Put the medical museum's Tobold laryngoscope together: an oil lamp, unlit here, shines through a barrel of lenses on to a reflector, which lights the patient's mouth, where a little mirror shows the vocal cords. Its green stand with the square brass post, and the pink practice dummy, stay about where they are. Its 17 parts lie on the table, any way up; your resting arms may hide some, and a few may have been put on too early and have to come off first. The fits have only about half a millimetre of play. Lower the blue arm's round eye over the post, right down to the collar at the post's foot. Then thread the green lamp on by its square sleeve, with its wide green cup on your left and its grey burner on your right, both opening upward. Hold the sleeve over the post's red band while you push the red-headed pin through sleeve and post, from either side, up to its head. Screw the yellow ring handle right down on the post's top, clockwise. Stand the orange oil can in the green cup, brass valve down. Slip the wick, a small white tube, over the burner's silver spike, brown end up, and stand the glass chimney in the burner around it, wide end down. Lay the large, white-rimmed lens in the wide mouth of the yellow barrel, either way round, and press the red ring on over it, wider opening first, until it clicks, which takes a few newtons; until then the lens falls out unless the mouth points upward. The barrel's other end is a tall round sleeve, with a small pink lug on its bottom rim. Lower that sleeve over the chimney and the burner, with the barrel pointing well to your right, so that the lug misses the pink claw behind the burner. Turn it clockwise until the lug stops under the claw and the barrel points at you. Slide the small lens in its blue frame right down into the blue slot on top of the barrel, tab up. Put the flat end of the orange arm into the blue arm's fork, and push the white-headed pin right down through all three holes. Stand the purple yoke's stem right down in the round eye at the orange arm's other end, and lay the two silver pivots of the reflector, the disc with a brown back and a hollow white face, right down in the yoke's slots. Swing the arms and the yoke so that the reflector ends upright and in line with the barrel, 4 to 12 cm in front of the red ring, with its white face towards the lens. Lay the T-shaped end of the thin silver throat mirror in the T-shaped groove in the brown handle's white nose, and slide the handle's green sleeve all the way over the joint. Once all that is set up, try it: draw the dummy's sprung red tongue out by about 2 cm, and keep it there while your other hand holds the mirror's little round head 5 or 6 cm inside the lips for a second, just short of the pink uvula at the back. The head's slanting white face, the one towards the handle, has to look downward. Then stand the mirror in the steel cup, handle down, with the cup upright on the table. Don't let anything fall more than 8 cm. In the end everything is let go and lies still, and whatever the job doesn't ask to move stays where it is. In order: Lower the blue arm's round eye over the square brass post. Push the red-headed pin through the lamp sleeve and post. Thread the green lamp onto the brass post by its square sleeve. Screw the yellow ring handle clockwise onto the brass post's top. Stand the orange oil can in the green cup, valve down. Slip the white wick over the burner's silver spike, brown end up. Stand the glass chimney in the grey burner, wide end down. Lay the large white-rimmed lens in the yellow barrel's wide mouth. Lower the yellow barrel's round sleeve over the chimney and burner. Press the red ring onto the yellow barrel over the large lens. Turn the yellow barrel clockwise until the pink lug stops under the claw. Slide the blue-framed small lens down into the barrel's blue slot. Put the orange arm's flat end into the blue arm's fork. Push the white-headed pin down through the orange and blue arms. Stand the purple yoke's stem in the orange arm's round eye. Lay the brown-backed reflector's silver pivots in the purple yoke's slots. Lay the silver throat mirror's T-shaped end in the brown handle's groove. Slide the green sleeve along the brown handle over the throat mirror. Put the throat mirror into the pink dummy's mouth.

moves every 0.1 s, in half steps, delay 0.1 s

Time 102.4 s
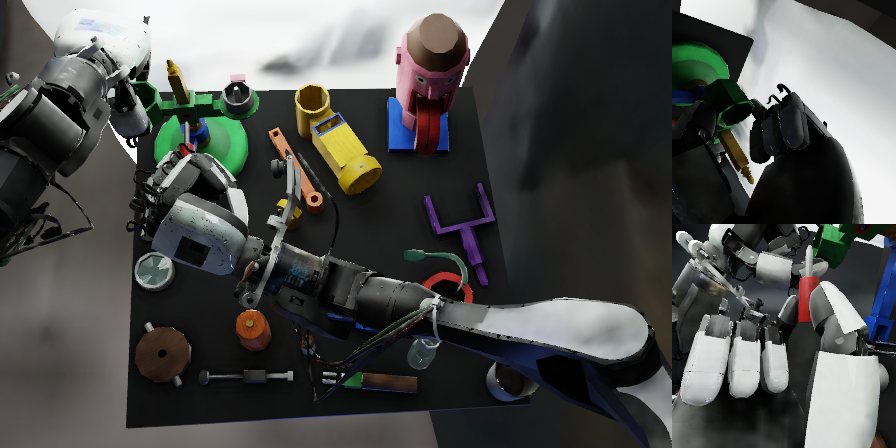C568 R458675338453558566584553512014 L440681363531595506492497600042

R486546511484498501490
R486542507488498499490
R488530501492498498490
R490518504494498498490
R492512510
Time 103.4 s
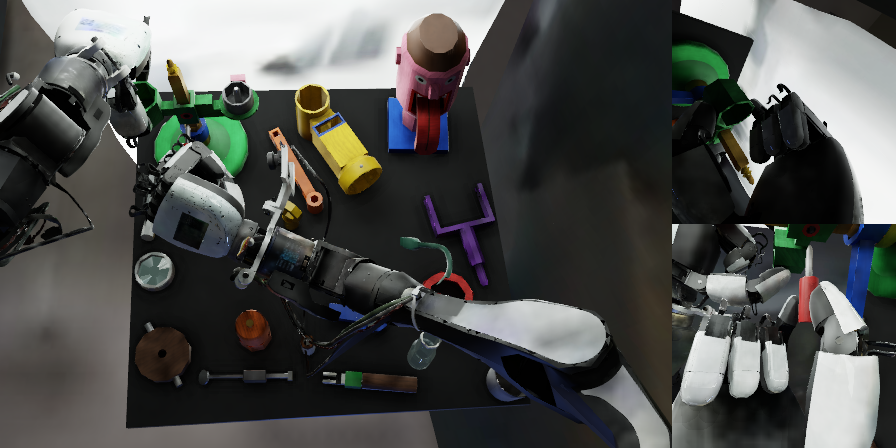C568 R455686345453568556584555504014 L440681363531595506492497600042

R494502504
R494500498
R496500498
R496500498
hold
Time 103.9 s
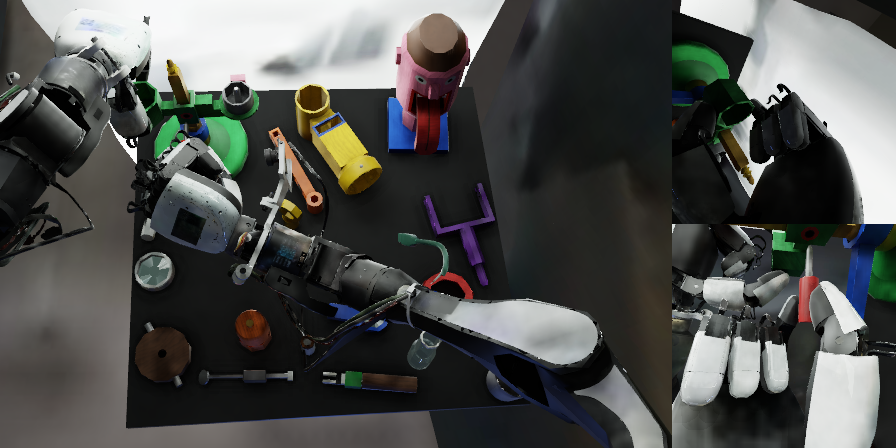C568 R454687346453568556584555504014 L440681363531595506492497600042

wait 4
R500500506
R501500512
R501500512
R501500512
R499500512
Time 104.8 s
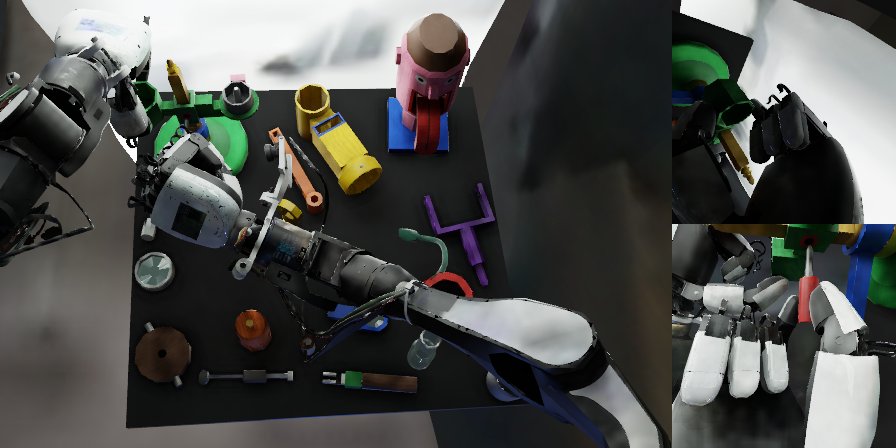C568 R454687348452568555584555504014 L440681363531595506492497600042

R498500508
R498498504
hold
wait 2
R498502506
R499502512
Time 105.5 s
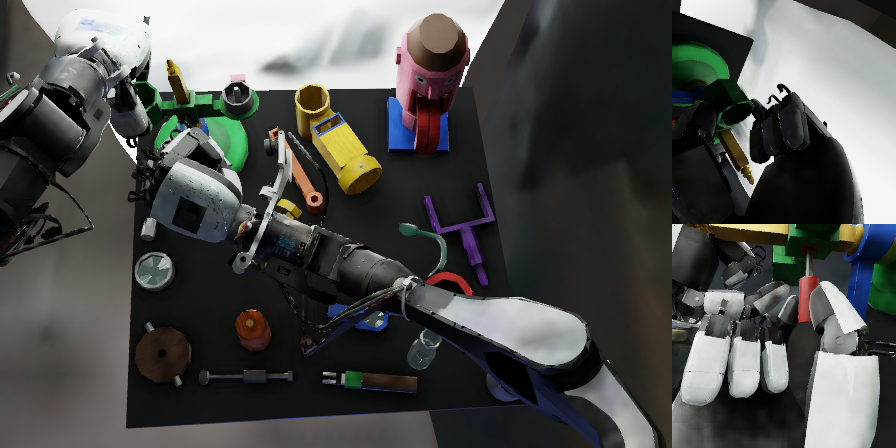C568 R454687349452568556583555504014 L440681363531595506492497600042

R496500510
R496500510
R497502512
R496500510
R496500504
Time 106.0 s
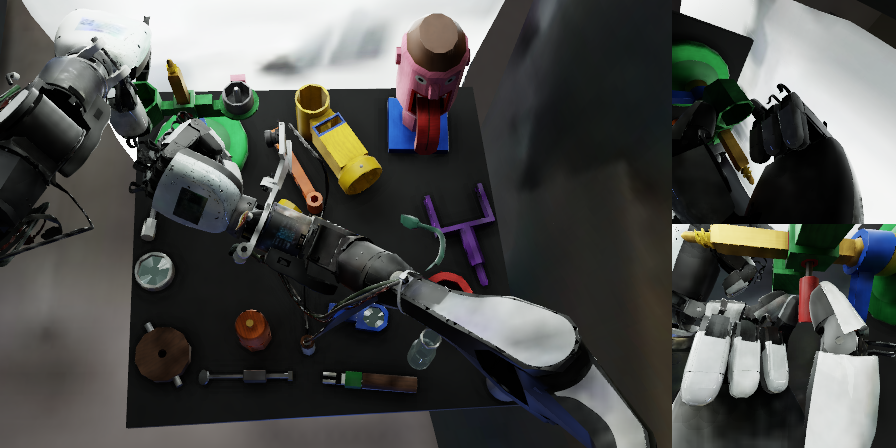C568 R454687352452568556583555505014 L440681363531595506492497600042

hold
hold
hold
R498500504
R498500510
R496500508
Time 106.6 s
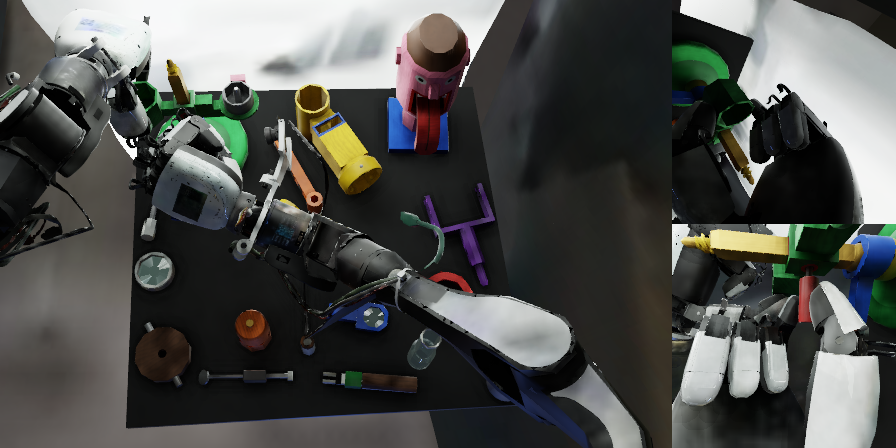C568 R454687353452568556583555505014 L440681363531595506492497600042

R496500510
R497500512
R496500508
R496500502
hold
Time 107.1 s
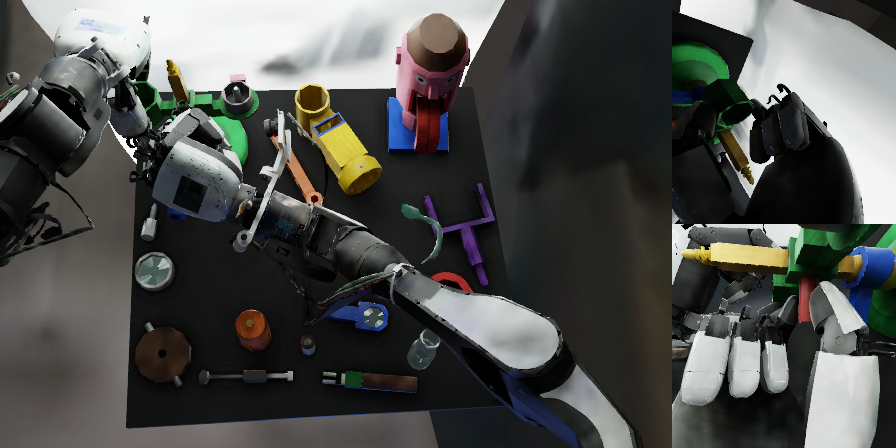C568 R454687355452568556583555505014 L440681363531595506492497600042

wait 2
R498500502498500500515
R498500502498500500515
R498500500498500500511
R500498500500500500506
R504500500500500500505
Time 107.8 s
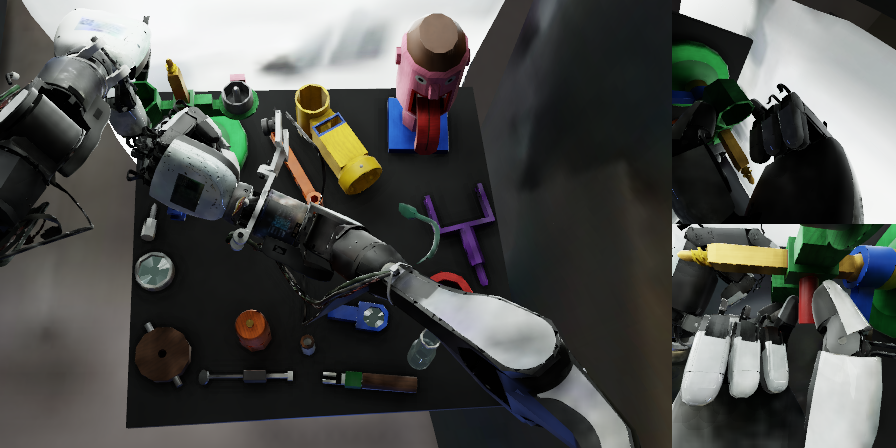C568 R453687356452569555584555504017 L440681363531595506492497600042

R506500502500500500505
R504502502500500500505
R513492485
R519484473
R523484473
R525486479
R521488483
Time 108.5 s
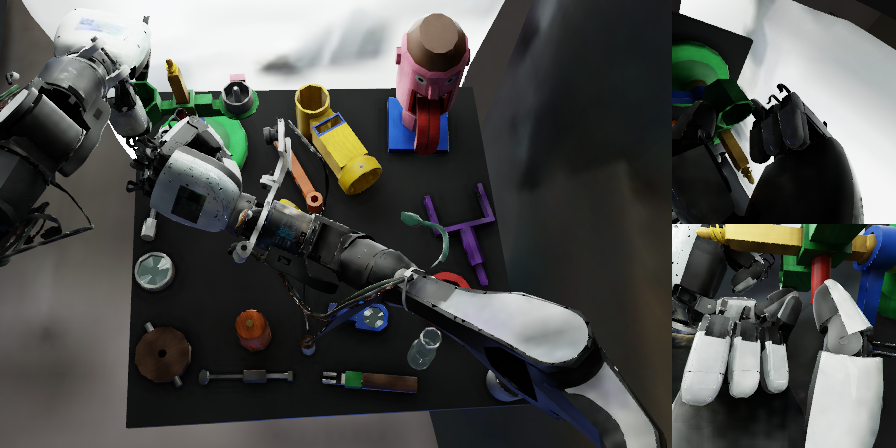C568 R454684351451568555583555505018 L440681363531595506492497600042

R522492489
R520494493
R516494493
R514494491
R512494491
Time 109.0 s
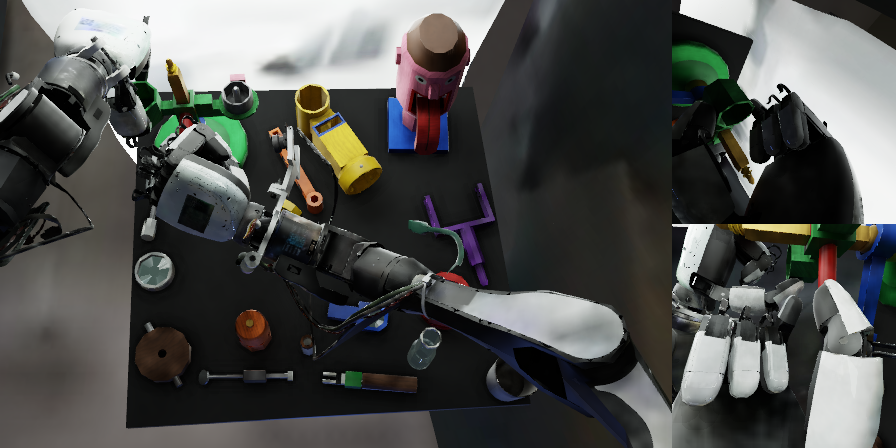C568 R457681347451568555583555505018 L440681363531595506492497600042

R512494491
R510498498
R508500502
R506502502
R504502502
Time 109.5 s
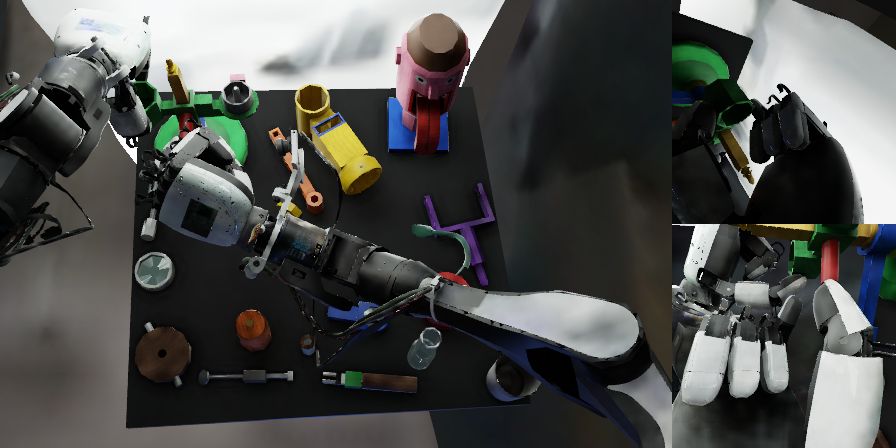C568 R458680345451568555583556505018 L440681363531595506492497600042

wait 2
L498500500500500500517
L498500500500500500517
L500500500500500500513
L500500500500500500508
L500500500500500500506
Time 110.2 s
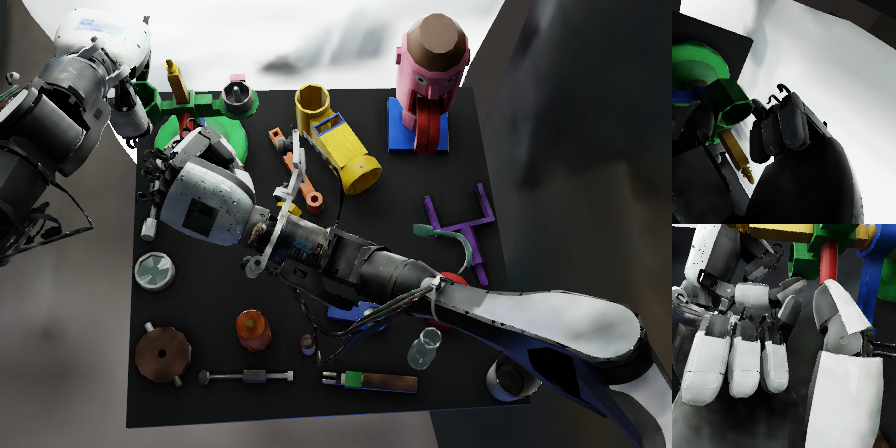C568 R458680346452568555583555505018 L440681363531595506492497600046

L500500500500500500505
L500500500500500500505
L500500500500500500505
R528492497508494500500 L494476492500500500505
R558486491514484497500 L487450485
R570486497516484497500 L487444487
R580486502520490495500 L494462462498496494507
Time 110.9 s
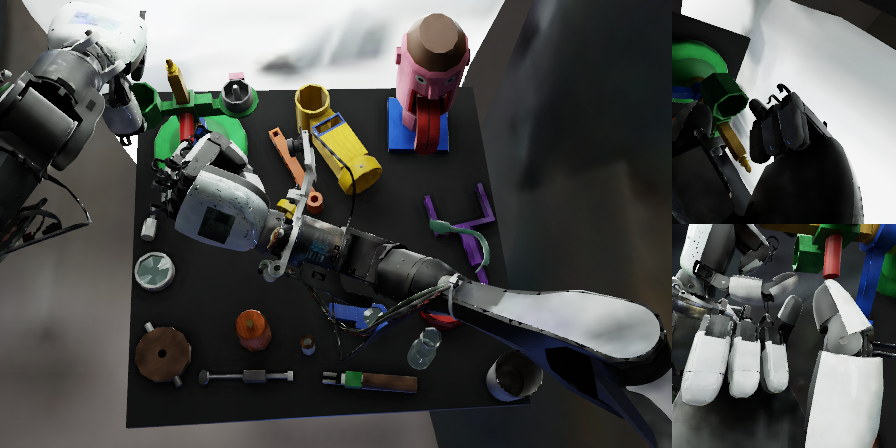C568 R461679343448566554583555512019 L440677362529595505494497600048

R580486496522490495500 L499480438494496492507
R576490493520488495500 L501488428494498494506
R576486489520488497500 L503500432498494496508
R580480488524490497500 L509512436500492498507
R576480491522492497500 L507518442500494502506
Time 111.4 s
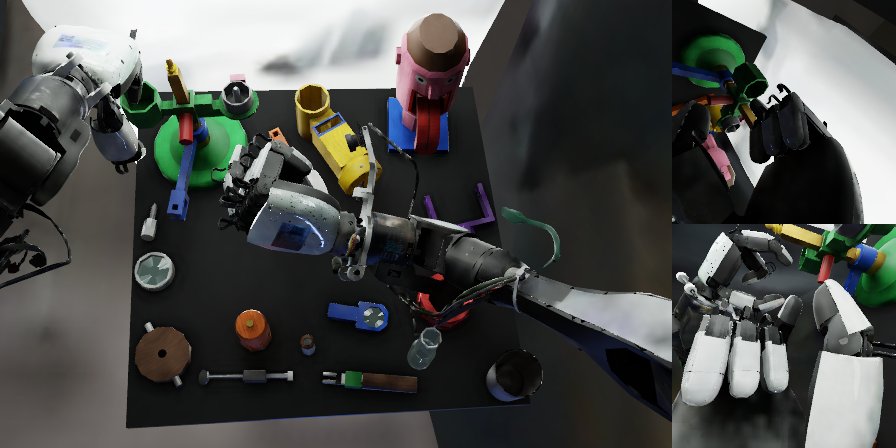C568 R479675341443557559581549531019 L442671349536593504490500599052

R574482491520490495500 L515520439500494506508
R573480487520488495500 L521522435498494510507
R573480487520490495500 L527522435499496512506
R575484487520490495500 L542530456500494504507
R573484483520490497500 L553538476500492500507
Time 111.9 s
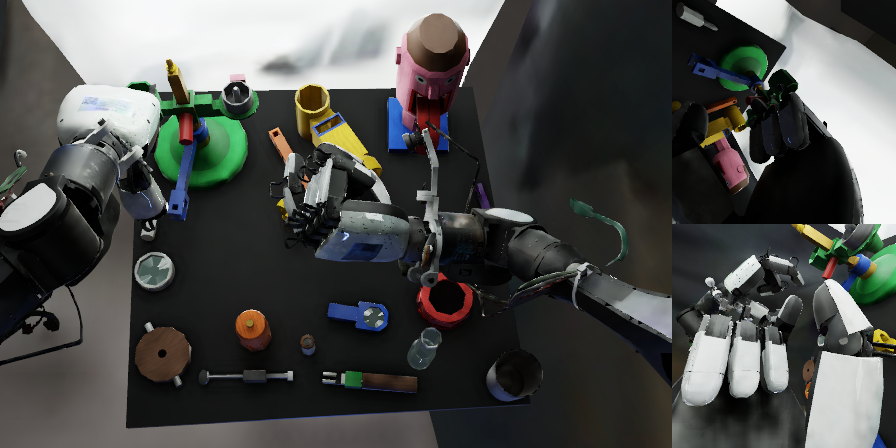C568 R494670337438548562578541547019 L449676335534594506483499599056

R571486481520488499500 L557544483500492502506
R543494488510492500500 L566546495502494498506
R520500497 L570550503502496494506
R504500500 L568550507502496492505
L566550507502496490505
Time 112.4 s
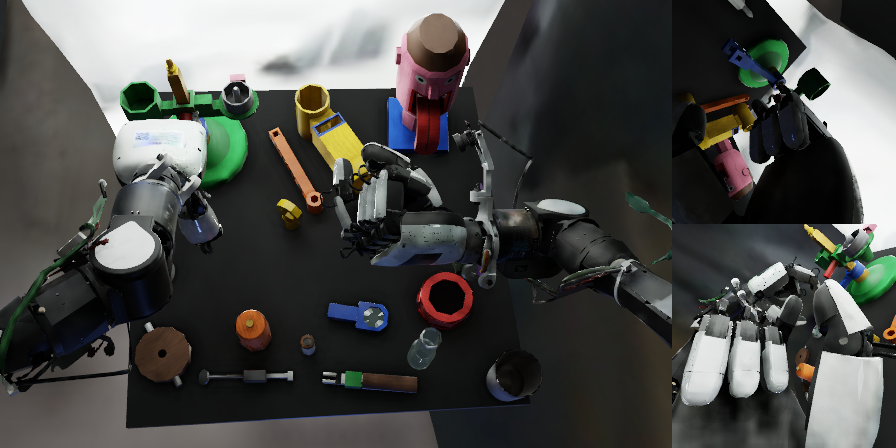C568 R506668335435542563576535555019 L462686333538592511474499597059

L560550505504498490505
L556546503502500492505
L542536500500500494505
L534528500500500494505
L526526501502500496505
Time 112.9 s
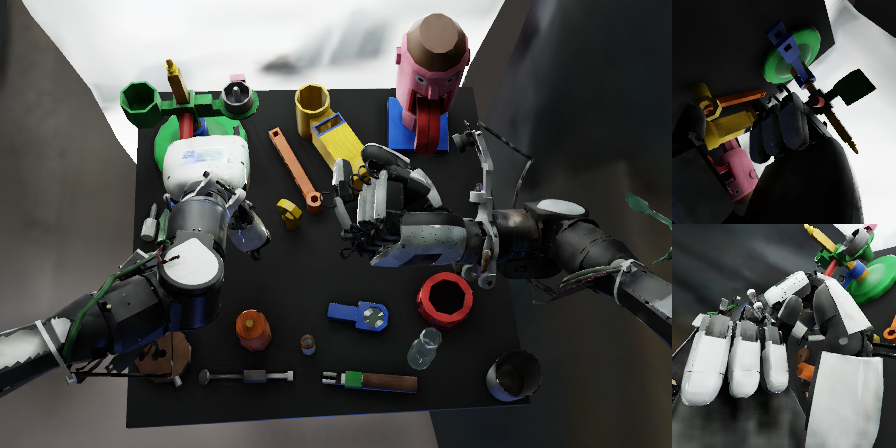C568 R505668335435542563576535555019 L473695334546588514471500596060

L522524501
L520520499
L518516501500500498500
L514514501
L512514499
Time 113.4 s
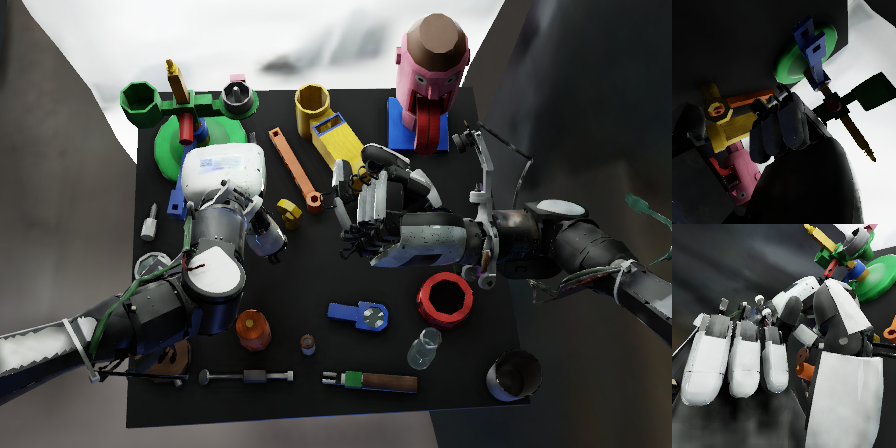C568 R505668335435542563576535555019 L477700335548586515470500595061

L512514499500500498500
L512512501
L506510500
L504504500
hold
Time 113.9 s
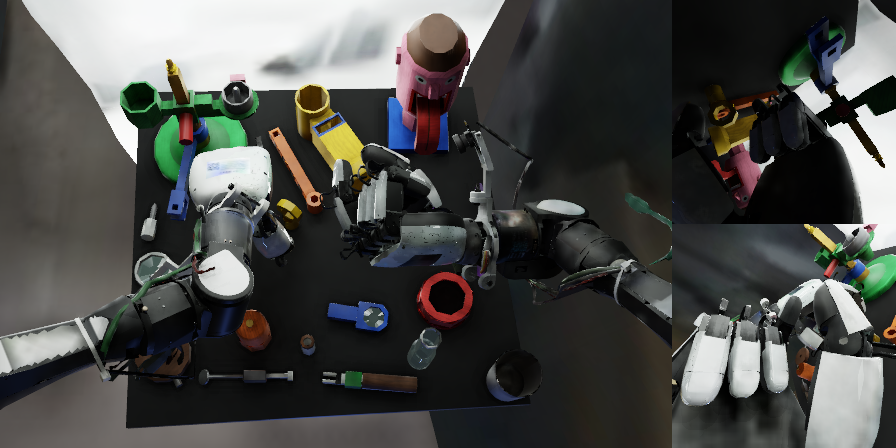C568 R505668335435542563576535555019 L479702335549586516470500595061

hold
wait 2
L508514502500494500480
L514528501500488498480
L522534499500490500476
L524532497500494500484
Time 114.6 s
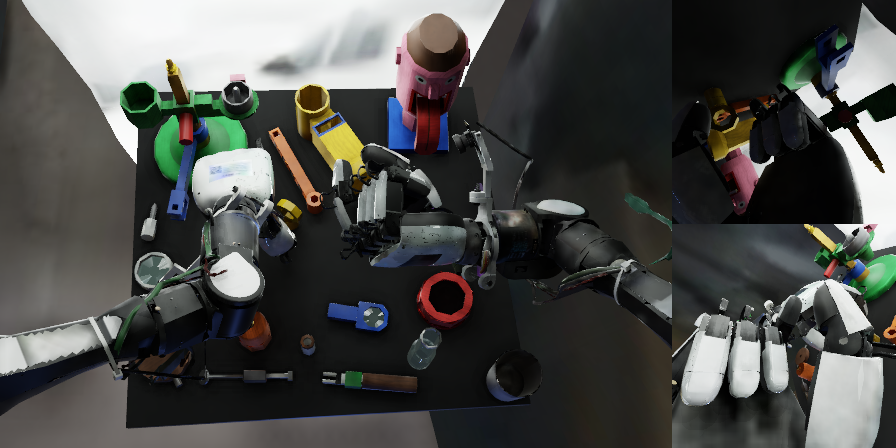C568 R505668335435542563576535555019 L480704336548585519465499594051

L522524499500498500492
L514516499
L510514502
L508514502
L510514502
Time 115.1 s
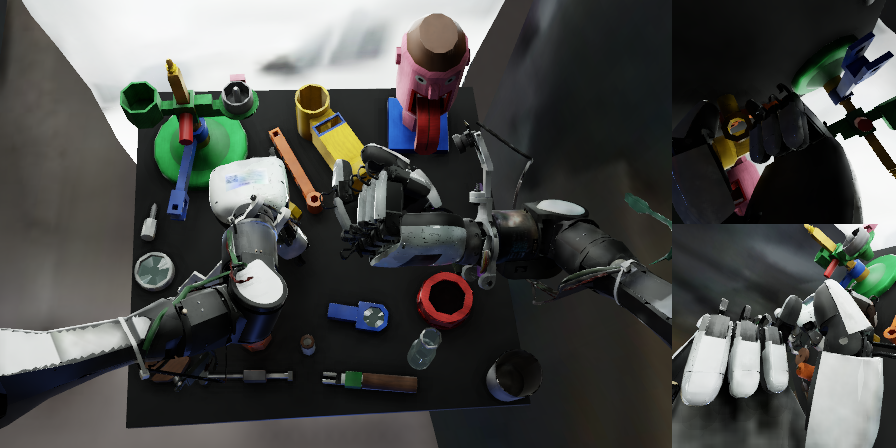C568 R505668335435542563576535555019 L484710336548586520463499593035

L510514502
L510514502
L506510500
L504506500
L502506498498500498466
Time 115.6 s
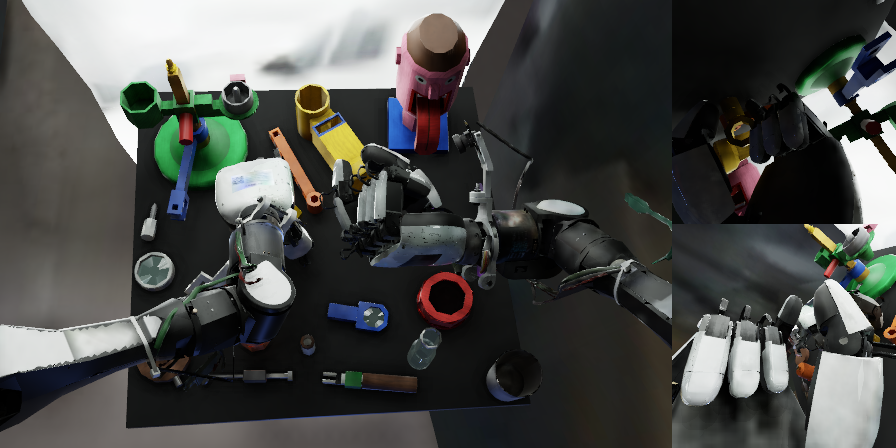C568 R505668335435542563576535555019 L485711337547586520462499593035

L502506498498500498466
L500504498498500500480
L500504498498500500484
L500502498500500500484
L500502498500500500485
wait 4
L496472500
L494442502
